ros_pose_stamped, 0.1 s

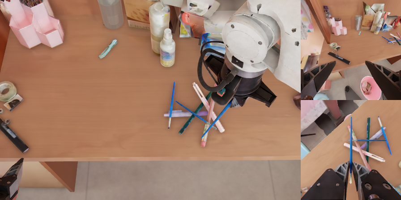R 499 -144 52, 0 0 -100, 65 76 0, 5. L 352 307 99, 78 -21 -59, -26 -97 -1, 80. Camera 153 1 703, 47 4 -88, 1 -100 -4
right_pose: {position: {x: 0.4991, y: -0.1445, z: 0.0515}, orientation: {x: -0.344, y: -0.939, z: 0.000, w: 0.002}}
right_gripper: {position: 0.0052}
left_pose: {position: {x: 0.3521, y: 0.3073, z: 0.0993}, orientation: {x: 0.884, y: -0.118, z: 0.448, w: 0.057}}
left_gripper: {position: 0.0796}

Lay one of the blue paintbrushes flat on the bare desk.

right_pose: {position: {x: 0.5067, y: -0.1561, z: 0.0483}, orientation: {x: -0.278, y: -0.961, z: -0.001, w: -0.002}}
right_gripper: {position: 0.0010}
